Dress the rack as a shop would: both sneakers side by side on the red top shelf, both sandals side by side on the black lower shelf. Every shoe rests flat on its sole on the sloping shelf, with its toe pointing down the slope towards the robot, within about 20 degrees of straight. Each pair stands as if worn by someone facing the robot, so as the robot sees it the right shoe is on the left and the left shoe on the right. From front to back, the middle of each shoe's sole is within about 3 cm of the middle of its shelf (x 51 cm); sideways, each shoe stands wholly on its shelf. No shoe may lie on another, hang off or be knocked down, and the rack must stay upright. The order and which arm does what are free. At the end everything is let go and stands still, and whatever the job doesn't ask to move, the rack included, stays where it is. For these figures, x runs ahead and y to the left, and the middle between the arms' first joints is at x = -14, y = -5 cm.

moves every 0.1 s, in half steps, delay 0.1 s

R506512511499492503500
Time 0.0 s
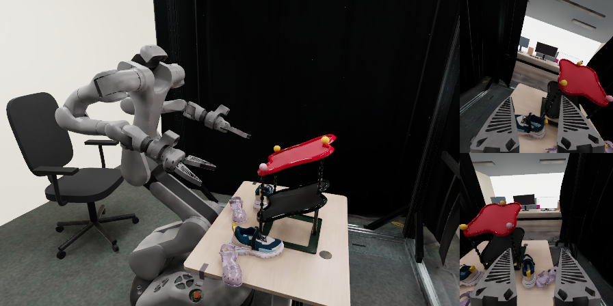C520 R485610500590534472468504405119e339569570 L529609621589534471482468407118e369568658

R512526521499482503500
R520542533498472505500
R529550539496464506500
R533552539494460506500
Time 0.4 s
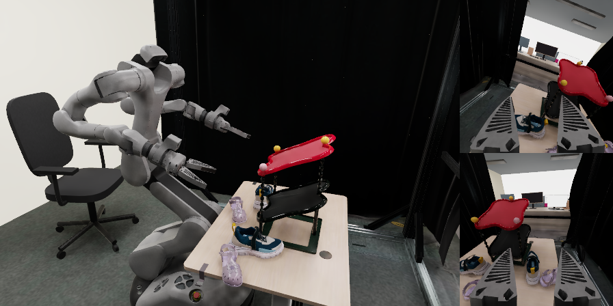C520 R487616505592536485483503402119e339574564 L529609621589534471482468407118e369568658

R536552536492460507500
R537550532492462507500
R538548529492460507500
R537548525491460505500
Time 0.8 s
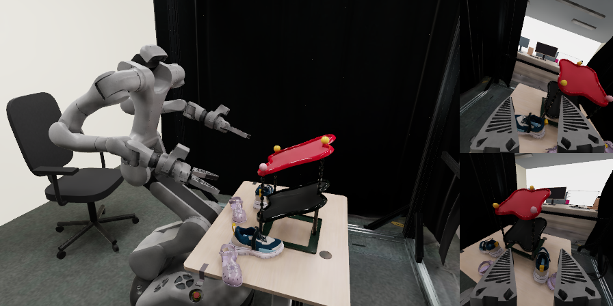C520 R494627513591541509510498401119e343585546 L529609621589534471482468407118e369568658

R537548521491460505500
R536544519491460503495
R538542518490460501495
R538544523491460503494
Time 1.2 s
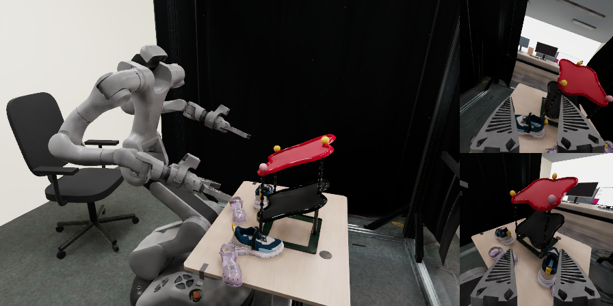C520 R500637518583545531538494408115e352593526 L529609621589534471482468407118e369568658

R536544519489460504500
R535542520488460502495
R535542520488460502500
R535540520487462500500
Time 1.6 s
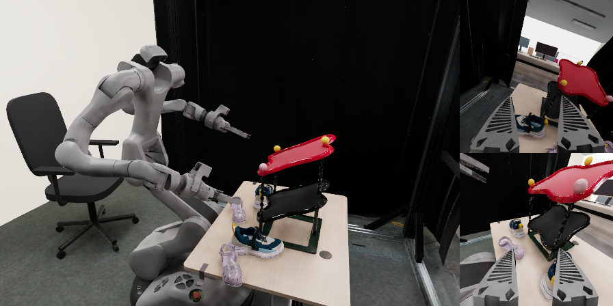C520 R505647524570550551563491423108e366597510 L529609621589534471482468407118e369568658

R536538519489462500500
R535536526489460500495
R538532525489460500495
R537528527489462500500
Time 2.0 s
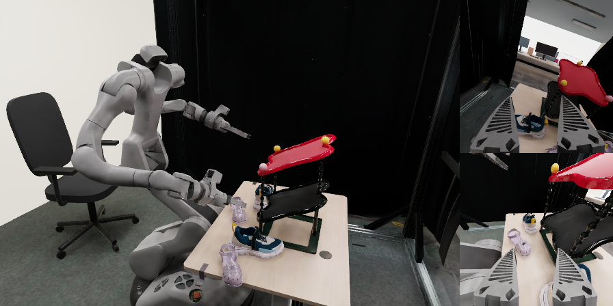C520 R509657532552555566582489444104e384599500 L529609621589534471482468407118e369568658

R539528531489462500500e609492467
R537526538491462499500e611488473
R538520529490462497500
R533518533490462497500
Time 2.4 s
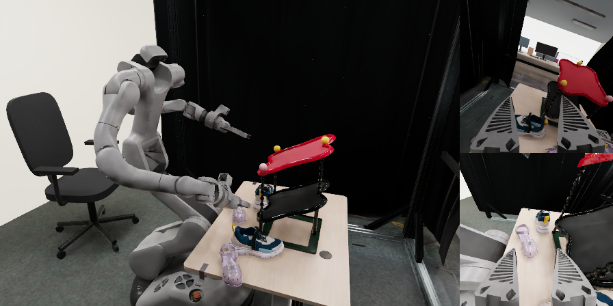C520 R513665540531560574595489470102e405599496 L529609621589534471482468407118e369568658

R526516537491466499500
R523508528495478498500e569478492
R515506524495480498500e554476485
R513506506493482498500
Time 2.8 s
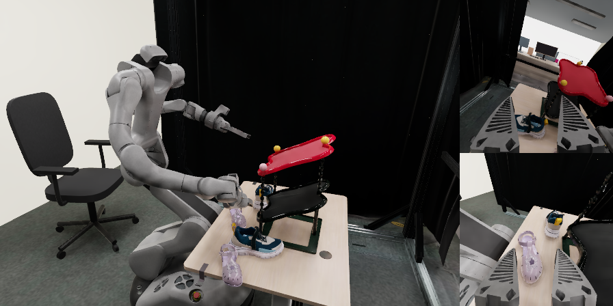C520 R516670548514563576599488491102e422597498 L529609621589534471482468407118e369568658

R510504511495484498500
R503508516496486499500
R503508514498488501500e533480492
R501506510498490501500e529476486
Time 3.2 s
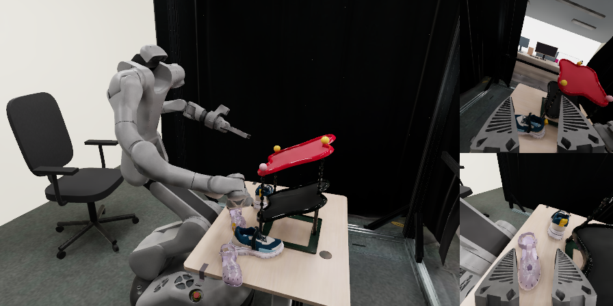C520 R516672551506566575599488502102e430595498 L529609621589534471482468407118e369568658

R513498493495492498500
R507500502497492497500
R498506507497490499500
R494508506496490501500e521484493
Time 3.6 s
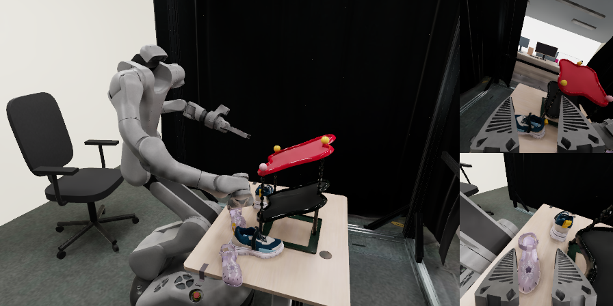C520 R517673552502567574599488509102e435592497 L529609621589534471482468407118e369568658

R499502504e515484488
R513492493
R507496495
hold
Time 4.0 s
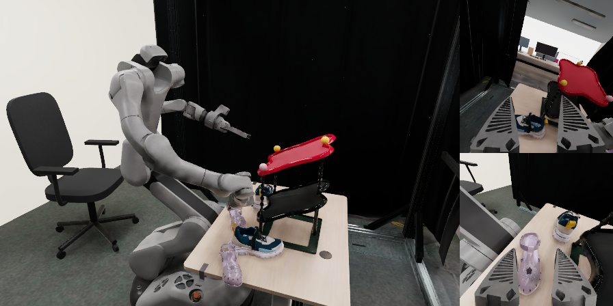C520 R516674553498568573599489512102e437590496 L529609621589534471482468407118e369568658

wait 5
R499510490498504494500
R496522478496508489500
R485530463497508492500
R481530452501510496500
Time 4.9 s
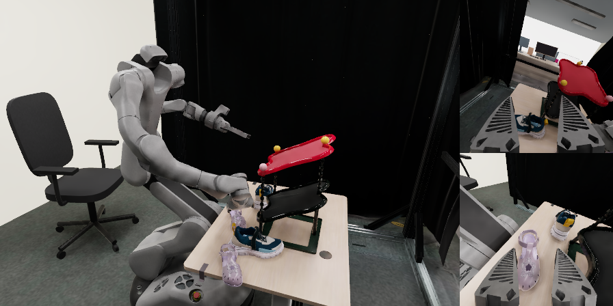C520 R516676550504569573598484509102e433590494 L529609621589534471482468407118e369568658

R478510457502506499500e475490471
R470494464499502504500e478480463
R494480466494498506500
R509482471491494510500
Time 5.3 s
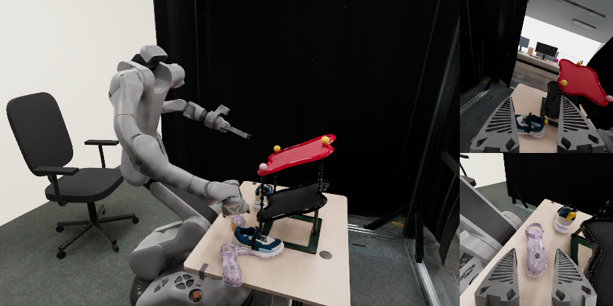C520 R512677543506569572599485506102e429589489 L529609621589534471482468407118e369568658

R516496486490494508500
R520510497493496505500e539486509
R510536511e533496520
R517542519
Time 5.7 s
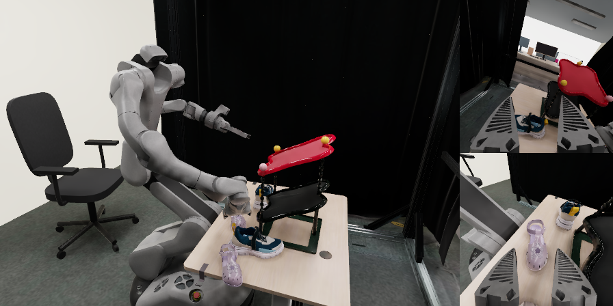C520 R513679540500573569599491510102e435587491 L529609621589534471482468407118e369568658

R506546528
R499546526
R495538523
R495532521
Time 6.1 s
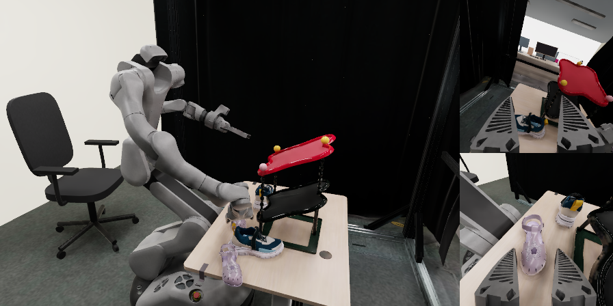C520 R515686544501573569599490510102e440588497 L529609621589534471482468407118e369568658

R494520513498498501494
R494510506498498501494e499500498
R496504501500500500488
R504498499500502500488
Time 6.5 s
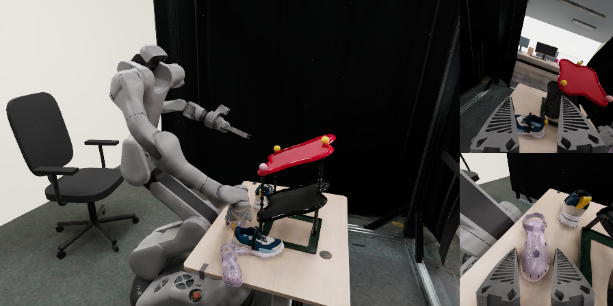C520 R514690546500573568599490511094e442589500 L529609621589534471482468407118e369568658

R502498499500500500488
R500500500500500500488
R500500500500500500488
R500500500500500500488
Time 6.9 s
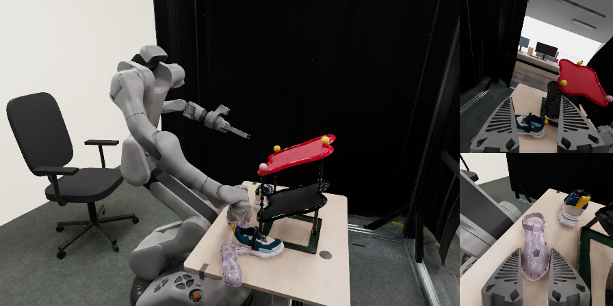C520 R514690546500573568599490511074e442589500 L529609621589534471482468407118e369568658

R500500500500500500488
R500500500500500500494
R500500500500500500494
R500486500500500500494
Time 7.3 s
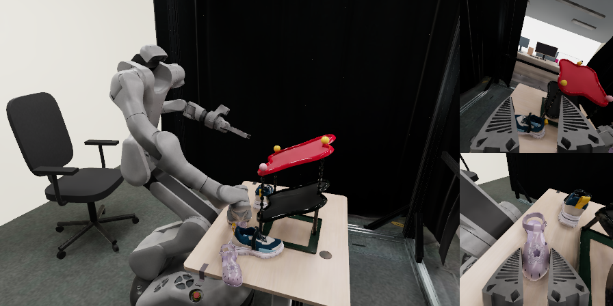C520 R514690546500573568599490511072e441589499 L529609621589534471482468407118e369568658

R500474500500500500504
R501458497
R501448496
R502466495
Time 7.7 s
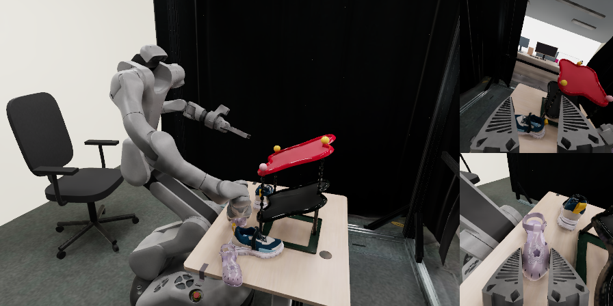C520 R514684547500573568599490511072e439588495 L529609621589534471482468407118e369568658

R502488495
hold
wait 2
R506494500504512499500
R511492500508522497500
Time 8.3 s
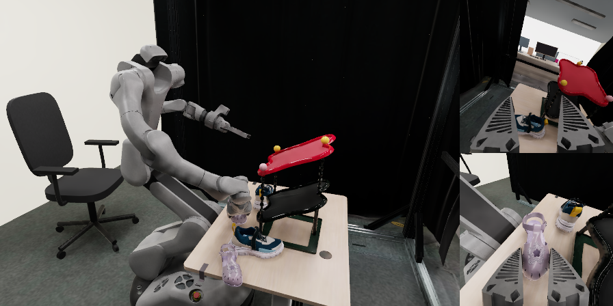C520 R515681546501573569599489509072e436586491 L529609621589534471482468407118e369568658

R504494499509530495500
R503492497510534492500
R499492496512536492500
R499492496512536492500
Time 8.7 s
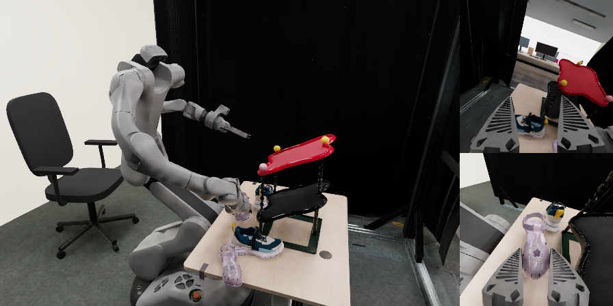C520 R519677547521567571598483487072e423586484 L529609621589534471482468407118e369568658

R497490499510536492500
R497486499510536492500
R498484501510536492500
R498484501508536493500
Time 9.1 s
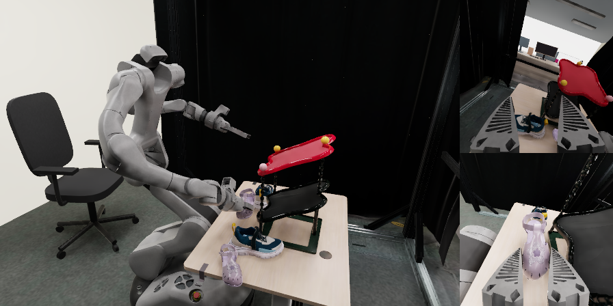C520 R522673547544559568589478461072e408585480 L529609621589534471482468407118e369568658

R501482502508536493500
R501480504509536495500
R504480505509536495500
R506480506509536495500
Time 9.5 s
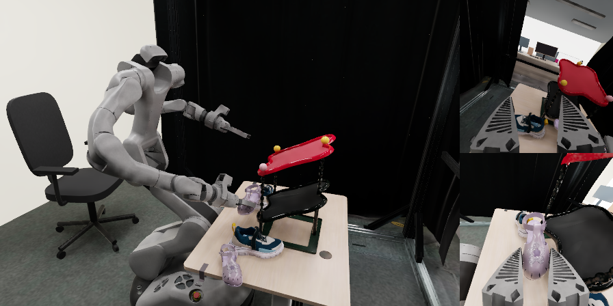C520 R524667547564551557574476438072e397583478 L529609621589534471482468407118e369568658

R508482506508538497500
R508482506508538499500e466520523
R510482505508536499500e470528530
R505490509511536500500
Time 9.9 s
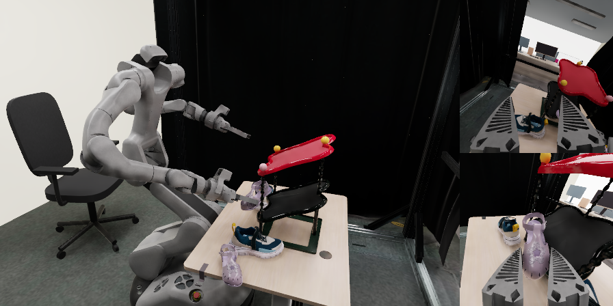C520 R529662546580546539554477419072e391585481 L529609621589534471482468407118e369568658

R510490505511536500500
R518484502511538500500
R523484498510538499500
R527486497510538499500
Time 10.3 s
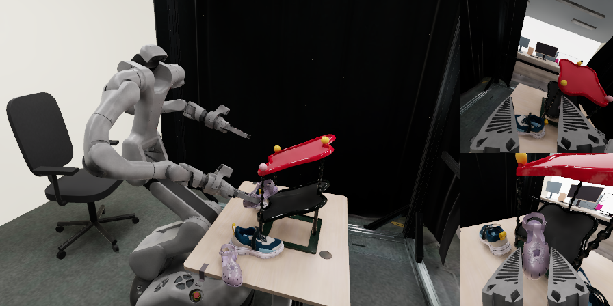C520 R532659545588544519529482406072e389592488 L529609621589534471482468407118e369568658

R531488491510538499500
R535488490510536499500
R540490481509538497500
R545490478509538497500e522548596
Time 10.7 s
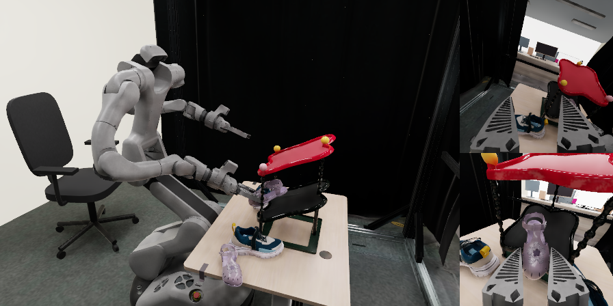C520 R539655542591542498503488401071e392601501 L529609621589534471482468407118e369568658

R551490476511538494500e528544609
R549494476509536495500
R532498489508522497500
R535490485504518494500e522514567
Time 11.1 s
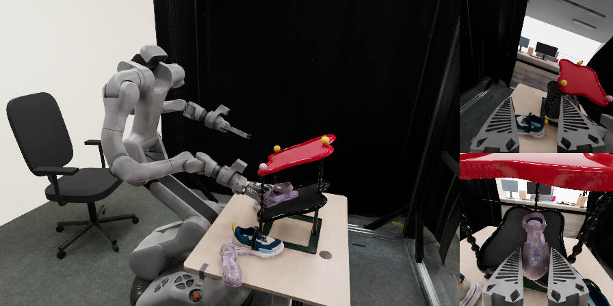C520 R548654537589540478479493403071e398608518 L529609621589534471482468407118e369568658

R537490478502518495500e520512574
R530502489504516499500
R523504494504512499500
R519496489501510497500
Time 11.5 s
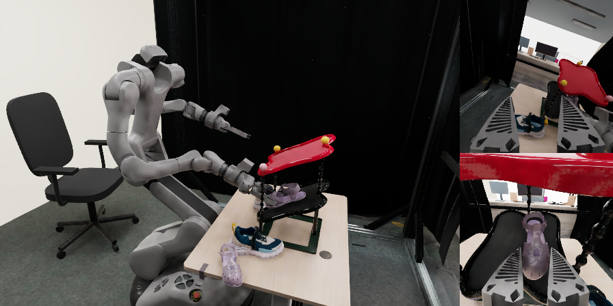C520 R555653533587538469468496405071e403610530 L529609621589534471482468407118e369568658

R517494488501508496500e506500547
R516498490501506496500e503500550
R505516502
R506512500501504502500
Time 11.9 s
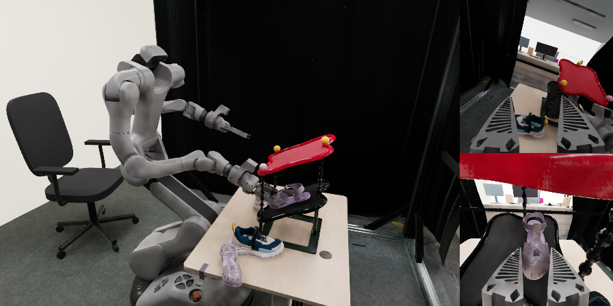C520 R558653531586537465463497407071e405610537 L529609621589534471482468407118e369568658

R510502492e507498531
R512498492499504498500e506498536
R504510501
R501510502
